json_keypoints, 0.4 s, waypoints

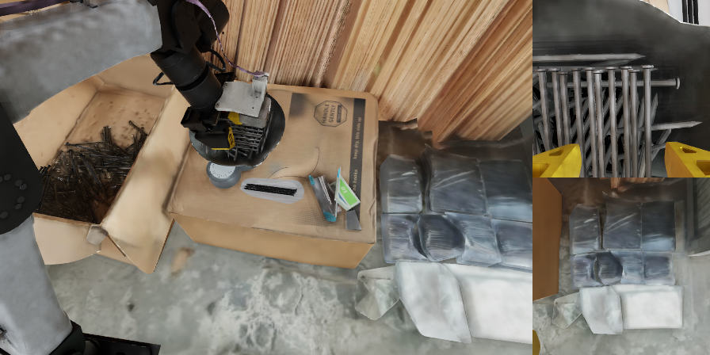R 271 -348 491, 46 2 -89, 3 -100 -1, 94. L 389 140 280, 0 -31 -95, -99 12 -4, 44. Camera 63 5 735, 46 12 -88, 14 -99 -6
{"right": {"points": [216.1, -350.7, 597.8, 269.3, -291.1, 491.5, 272.7, -405.4, 490.7]}, "left": {"points": [389.6, 177.5, 394.1, 357.2, 144.1, 278.9, 421.2, 136.5, 281.1]}}

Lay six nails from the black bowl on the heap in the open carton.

{"left": {"points": [389.7, 177.4, 374.5, 357.2, 145.1, 259.0, 421.2, 137.5, 261.1]}}
